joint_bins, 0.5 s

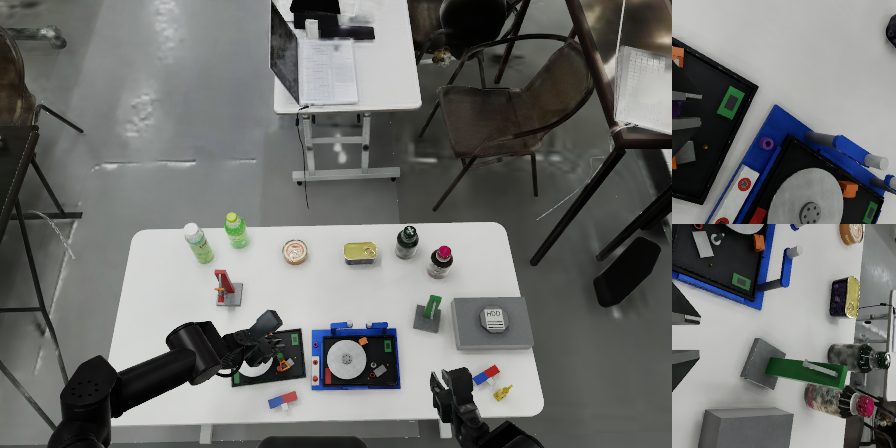R joints 11 -67 33 -113 -58 4 -23, 369 -294 143, 75 18 -64, 24 -97 1, 18. L joints -64 45 -99 -85 61 23 -4, 460 127 78, 31 -46 -83, -82 -57 1, 12. Camera 70 -49 1437, 49 2 -87, 3 -100 0

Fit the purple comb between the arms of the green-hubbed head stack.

128 128 128 128 128 128 128 42 133 129 134 124 140 132 146 0
